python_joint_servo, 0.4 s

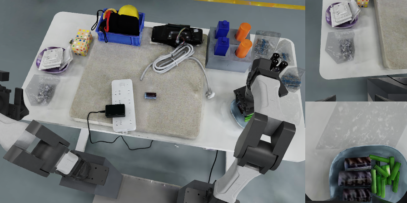R joints -7 112 88 -55 15 52, 380 -306 27, 14 -28 -95, -87 -50 2, 61. L joints 75 80 83 -85 33 72, 116 467 173, 56 -1 -83, 1 -100 1, 73. Camera -59 -45 873, 41 10 -91, 23 -97 0
right.servo_j([-0.125, 1.956, 1.530, -0.965, 0.263, 0.901])
right.gripper.move(0.061)
left.servo_j([1.316, 1.392, 1.456, -1.475, 0.580, 1.261])
left.gripper.move(0.073)

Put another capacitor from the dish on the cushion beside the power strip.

right.servo_j([-0.125, 1.956, 1.528, -0.964, 0.263, 0.901])
right.gripper.move(0.000)
